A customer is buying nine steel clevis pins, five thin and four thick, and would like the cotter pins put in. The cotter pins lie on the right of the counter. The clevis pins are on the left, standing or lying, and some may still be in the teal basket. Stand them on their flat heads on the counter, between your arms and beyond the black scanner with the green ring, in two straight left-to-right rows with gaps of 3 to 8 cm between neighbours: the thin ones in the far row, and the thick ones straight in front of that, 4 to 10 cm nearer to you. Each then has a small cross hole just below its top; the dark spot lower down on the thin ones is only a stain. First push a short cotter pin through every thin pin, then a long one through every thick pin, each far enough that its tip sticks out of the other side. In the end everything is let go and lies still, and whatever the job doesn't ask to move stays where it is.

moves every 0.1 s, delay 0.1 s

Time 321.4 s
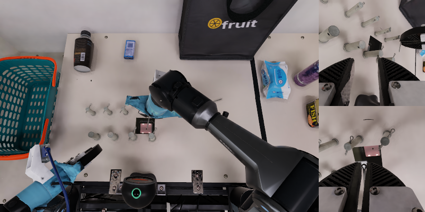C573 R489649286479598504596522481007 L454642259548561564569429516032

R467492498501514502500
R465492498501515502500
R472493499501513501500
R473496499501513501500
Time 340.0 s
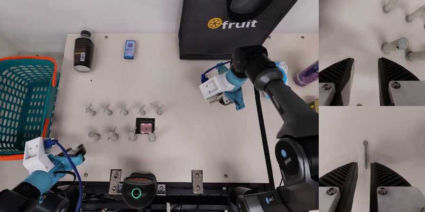C573 R557664306501600496468505594017 L432658260509584554593474525032

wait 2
R492503498
R485505496
R486505496
R485507495
R487508496
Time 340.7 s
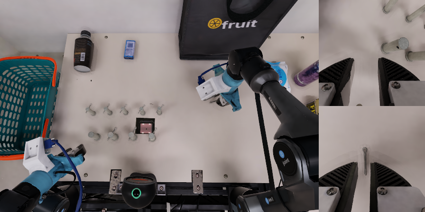C573 R554665305502600496467504594017 L432658260509584554593474525032

R488509496
R490507497
R493507498
R496507499
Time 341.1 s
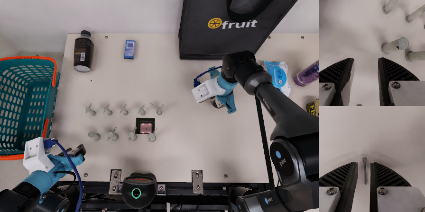C573 R551668304502600496467505594017 L432658260509584554593474525032

R497508499
R497506499
R497503499
R497501499
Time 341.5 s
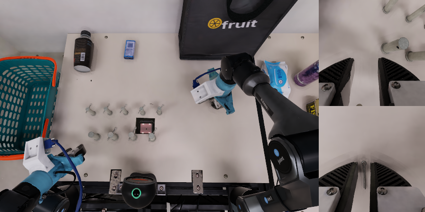C573 R551670304502600496467504594017 L432658260509584554593474525032

R498501499499500500500
R498501498
R498501499
R498502499499500500500
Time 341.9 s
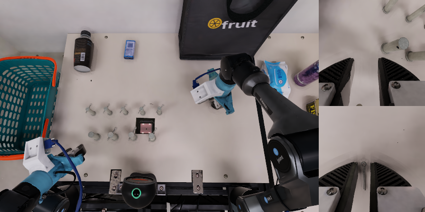C573 R551670304502600495467505594017 L432658260509584554593474525032

R499505498498500500500
R499504498
R499503499
R499503499
R499503499
R499503499
R499503499
R499503499
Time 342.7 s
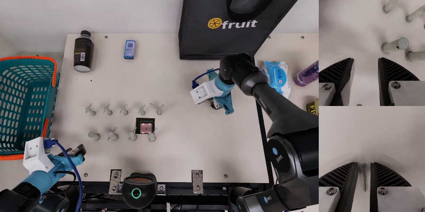C573 R551671304502600495467505594017 L432658260509584554593474525032

R499503499
R499503499
R499503499499500500489
R499503499499500500489
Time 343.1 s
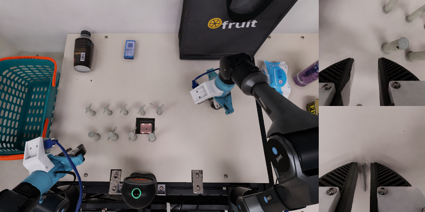C573 R551671303502600494467506594015 L432658260509584554593474525032

R499503500500500500494
R499503501
R499503501
R499503501
R498492501501501500500
R497481501501502500500
R488473501504508502500
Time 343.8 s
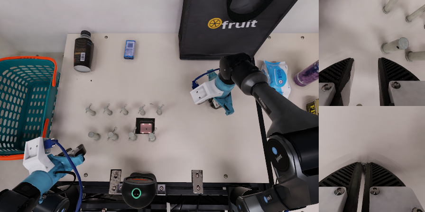C573 R550670303502600493467507594007 L432658260509584554593474525032

R480466501507513503500
R472466499508519504500
R467468498507523504500
R465473497506525505500
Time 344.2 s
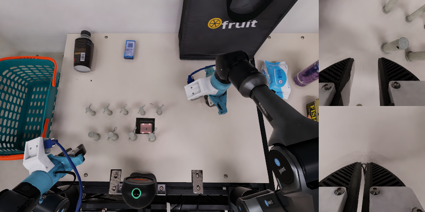C573 R544664303500600500481500598007 L432658260509584554593474525032

R466475496505526505500
R466477495504526506500
R466477496503526506500
R465478496503525507500
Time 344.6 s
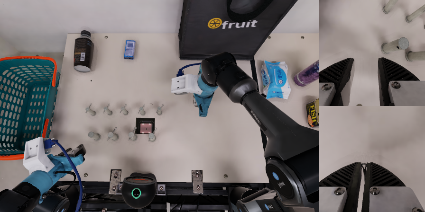C573 R532660302497600504509496600007 L432658260509584554593474525032

R466478495502525507500
R466479494502525507500
R466479494502526507500
R466480494501526507500
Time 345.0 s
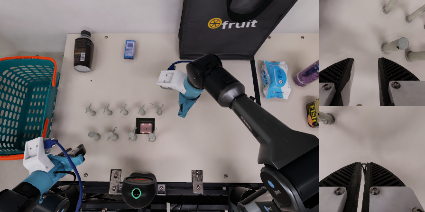C573 R520656301493600507536495593007 L432658260509584554593474525032

R467480494500526507500
R467482494500525507500
R468484492499525507500
R468486491498525507500
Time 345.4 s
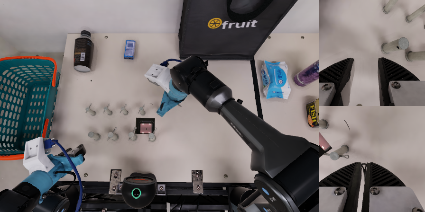C573 R508653299490599510561498579007 L432658260509584554593474525032

R468486492498525507500
R468486492498525508500
R468486491498525508500
R469486491497525508500
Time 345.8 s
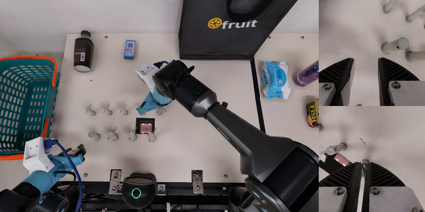C573 R497651296487598512580504560007 L432658260509584554593474525032

R468486492497525508500
R468487492497525508500
R469487492497525507500
R469488491497525507500
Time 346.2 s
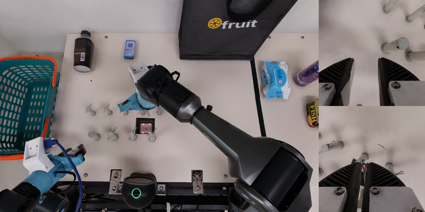C573 R485649294483598513593512535007 L432658260509584554593474525032

R470487491497524507500
R472488492497524507500
R473488493497524507500
R473488493497524507500
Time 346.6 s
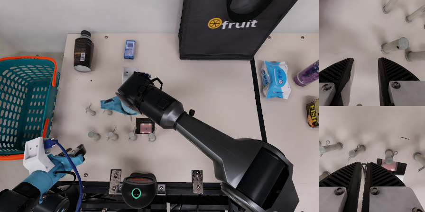C573 R474648290479597514598520507007 L432658260509584554593474525032

R473488493497524507500
R474489493497524507500
R474489493497524507500
R476491493497523507500
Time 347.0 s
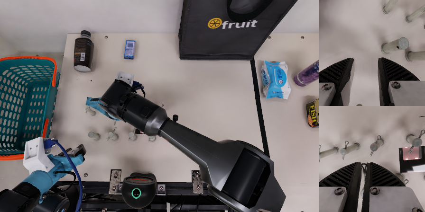C573 R463648287476596515594527480007 L432658260509584554593474525032

R476492493497523507500
R479496494497521507500
R480497496498519506500
R488495500500512505500
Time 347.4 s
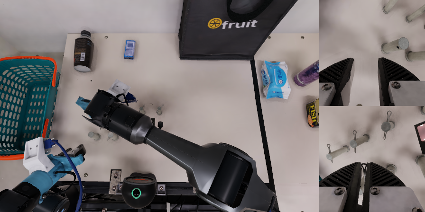C573 R455649284475595516584530456007 L432658260509584554593474525032

R491497503501508504500
R493498504502505504500
R495501504502505503500
R496501504502504502500
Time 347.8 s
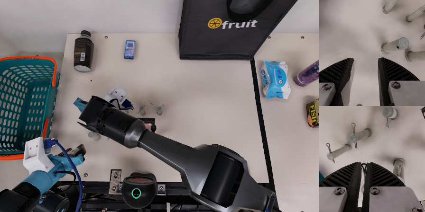C573 R452652283473595518578532447007 L432658260509584554593474525032

R498500503502502501500
R500499503
R501499504
R501500504
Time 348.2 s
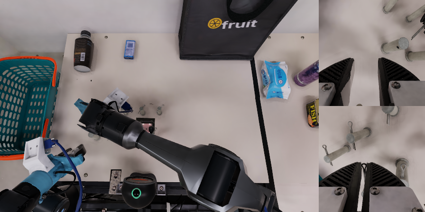C573 R451655283473595518577532444007 L432658260509584554593474525032

R501500504
R502498504
R502495504
R501492504
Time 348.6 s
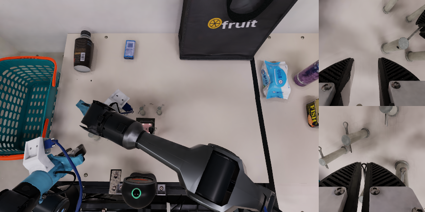C573 R451657283473595518577532444007 L432658260509584554593474525032

R501491504
R501491504
R501492503
R501492503
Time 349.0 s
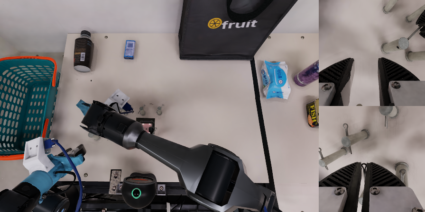C573 R451657283474595519577532445007 L432658260509584554593474525032

R500493502
R500496501
R500498500
hold
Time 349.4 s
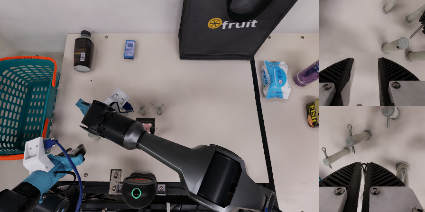C573 R451655283473594520577534445007 L432658260509584554593474525032

hold
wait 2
R500502500499503500500
R499503499499506500500
R499503498500505500500
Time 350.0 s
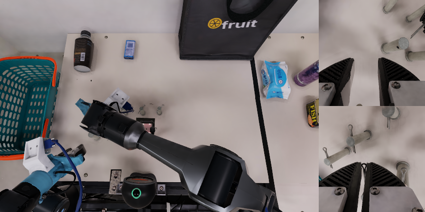C573 R451655284473594520576534444007 L432658260509584554593474525032

R498503497500503500500
R498503496
R499503497
R499503498
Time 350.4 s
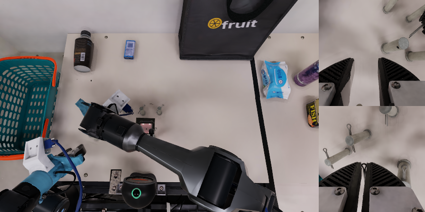C573 R451655283473594521574534442007 L432658260509584554593474525032

R500503498
R500503499
R500503499
R499502499
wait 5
R500501500
hold
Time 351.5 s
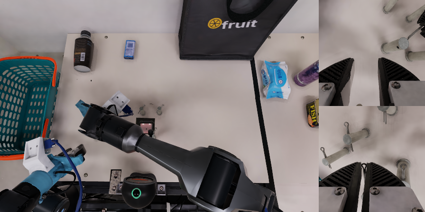C573 R450656283474594521574534442007 L432658260509584554593474525032

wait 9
R498500497
R497500494500498500500
R496500492
R497500494
R498500496
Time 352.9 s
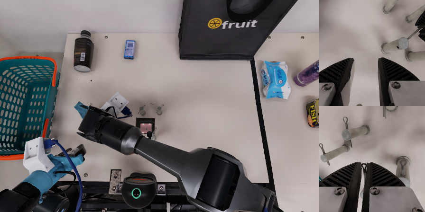C573 R450656281473594521574534442007 L432658260509584554593474525032

hold
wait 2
R498500497
R496501495
R495501493
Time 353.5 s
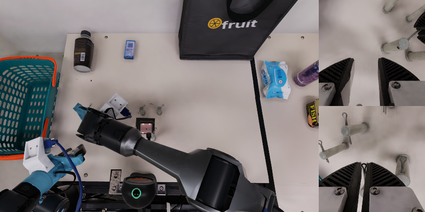C573 R449656280473594521575534443007 L432658260509584554593474525032

R494501493
R496500495
R496500495
R497500495
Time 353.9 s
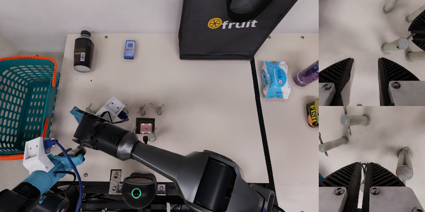C573 R447656278472594521575535443007 L432658260509584554593474525032

R498500495
R499500495
R499501495
R501501497
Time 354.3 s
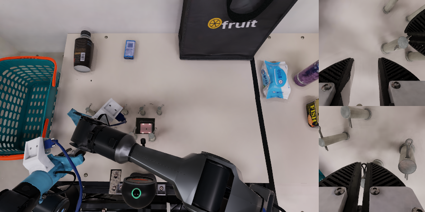C573 R445656276472594521575535443007 L432658260509584554593474525032

R502501498
R503501500
R503501500
R503500500
R502500500
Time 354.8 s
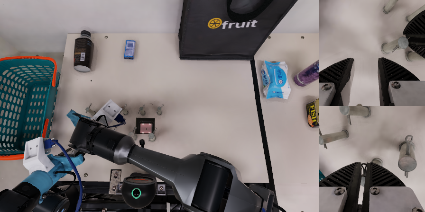C573 R445656276472594521575535443007 L432658260509584554593474525032

hold
hold
hold
hold
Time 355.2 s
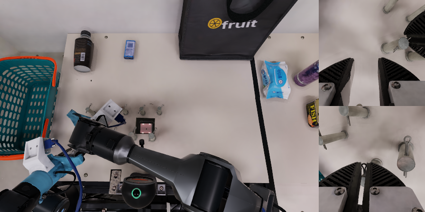C573 R445656276473594521575534443007 L432658260509584554593474525032

R501501500500500500512
R500501500500500500512
R500500500500500500508
hold
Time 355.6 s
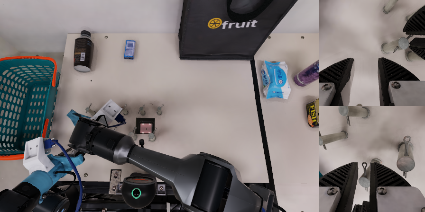C573 R445656276473594521575534443017 L432658260509584554593474525032

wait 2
R507491503 L499488500
R514481505 L499476501501501501500
R528470506501495499540 L499467504502506504500
R540462509501491499540 L499464507502510507500
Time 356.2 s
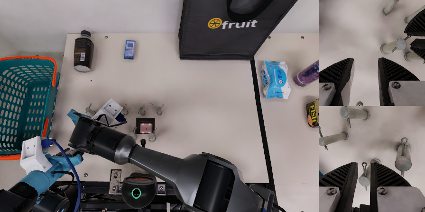C573 R447653276473594521575534444024 L431655260508584554594475525032

R546468506501487498529 L500470508502513508500
R547478502501485497510 L501478508500513508500
R546487498501484495500 L502483508500514508500
R544492497501483495500 L502486510500514508527
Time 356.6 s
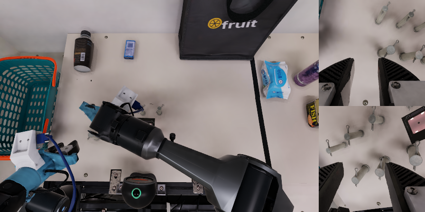C573 R462643279473594520583533455059 L431646263508584554598483512032

R544493496502483496500 L502487511500514507527
R543494496502484497500 L503488511500514507516
R542495496503484498500 L504488512500514506500
R541495497504484498500 L505489513500515505500
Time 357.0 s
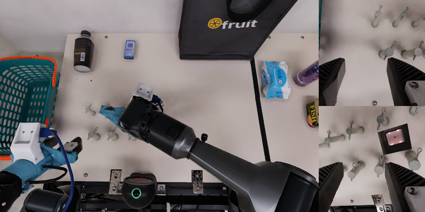C573 R477642278476596516592528471059 L431642266508585552600493497059

R538495497504484499500 L504490512500514504500
R537495498505484500500 L505491512500513503500
R538495498506484500500 L506492512501512503500
R536495498506485500500 L506493511501511502500
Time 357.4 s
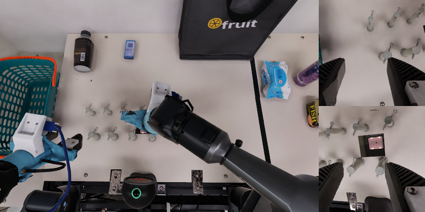C573 R492641277477596516596525489059 L432640269511587549598498481059

R537495497508485500500 L505494510501510501500
R538496497509485500500 L505493511502509500500
R535497498509486500500 L505493510502507500500
R536497498510486499500 L505493509502506500500
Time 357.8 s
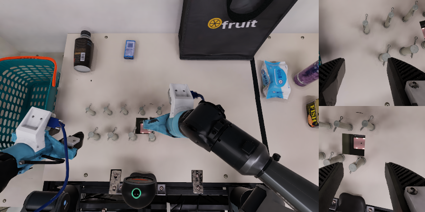C573 R506640276477595519597522507059 L434640272514587547596500471059

R537496498511485499500 L504494509502505500500
R532497498511487499500 L504494508502504499500
R533497499512487498500 L503494506502502499500
R532497499513488497500 L502494505503501499500
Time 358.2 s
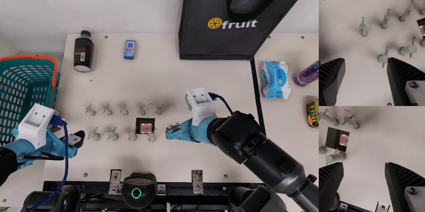C573 R519639274476594525595518524059 L435640273516588546594501465059

R527497500511490498500 L501495505
R524497501511491497500 L501495504
R521498502511492497500 L501495504
R519498501510493497500 L501495504
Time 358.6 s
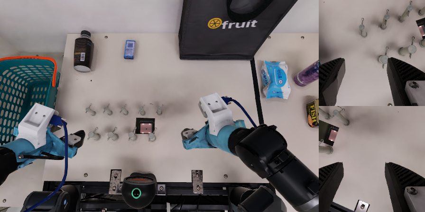C573 R528639273476592532593511536059 L435639273516587546594501465059

R513498502508495499500 L501496503
R510498503507496499500 L500497502
R508498503507496499500 L500498501
R508498502506496499500
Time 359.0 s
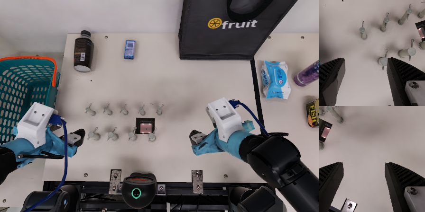C573 R533639273477590536591506542059 L435639274517587547594501465059

R508498503506497499500
R506498503505498499500
R505498503505498499500
R506498503505497499500
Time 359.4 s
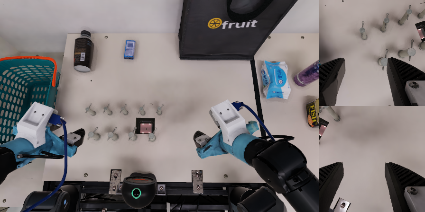C573 R536639272478589539589502545059 L435638274517586547594501465059

R506498503505498499500
R503498503504498500500
R500498503503499501500
R499498503503499501500
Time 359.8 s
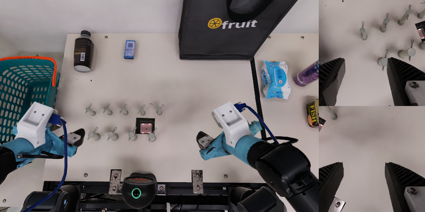C573 R538639272479589541588500547059 L435638274517586547594501465059

R498498503503500502500
R498498503
R499498502
hold
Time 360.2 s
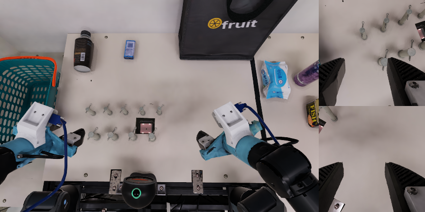C573 R538639273478588543588499547059 L435638274517586547594501465059

hold
hold
hold
hold
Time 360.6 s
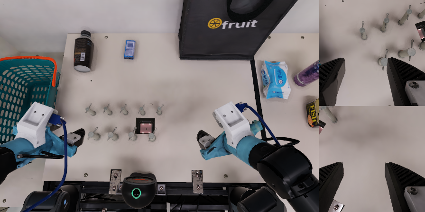C573 R538638273478587543588499547059 L435638274517586547594501465059

hold
hold
hold
hold
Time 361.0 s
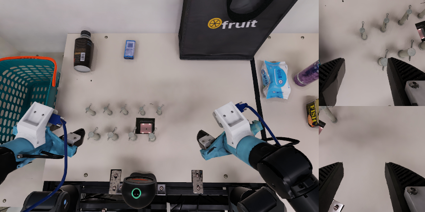C573 R538638273478587543588499547059 L435638274517586547594501465059

hold
hold
hold
hold
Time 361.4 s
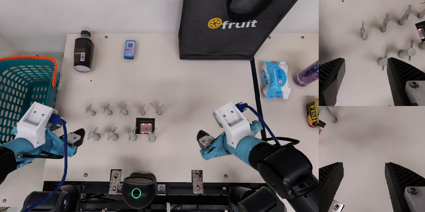C573 R538638273478587543588499547059 L435638274517586547594501465059

hold
hold
hold
hold
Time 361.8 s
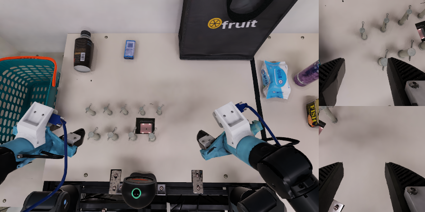C573 R538638273478587543588499547059 L435638274517586547594501465059

done
